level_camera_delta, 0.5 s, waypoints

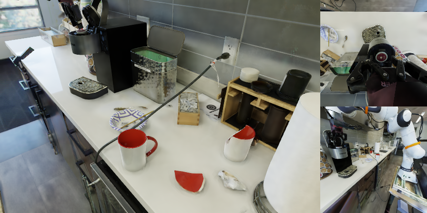R -383 219 1025, 16 98 13, -65 1 76, 70. Camera 547, 0 54 84, 100 -1 0

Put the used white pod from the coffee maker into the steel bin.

R508521510503499499499
